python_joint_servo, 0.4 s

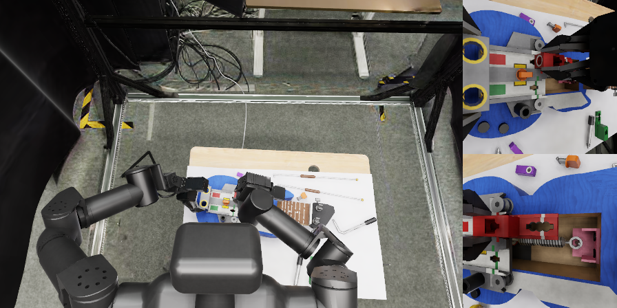R joints -19 -20 54 -99 -142 -58 -68, 362 -53 124, 3 28 -96, -99 11 0, 26. L joints -46 44 -88 -92 20 15 -37, 350 71 124, -7 -60 -79, -99 11 0, 88. Camera 59 -16 1364, 36 -1 -93, 3 -100 2
right.servo_j([-0.331, -0.349, 0.943, -1.736, -2.483, -1.013, -1.188])
right.gripper.move(0.026)
left.servo_j([-0.799, 0.774, -1.527, -1.598, 0.355, 0.258, -0.642])
left.gripper.move(0.088)

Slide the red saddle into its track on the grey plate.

right.servo_j([-0.368, -0.260, 0.981, -1.667, -2.465, -1.042, -1.178])
right.gripper.move(0.000)
left.servo_j([-0.798, 0.771, -1.528, -1.599, 0.353, 0.257, -0.638])
left.gripper.move(0.047)
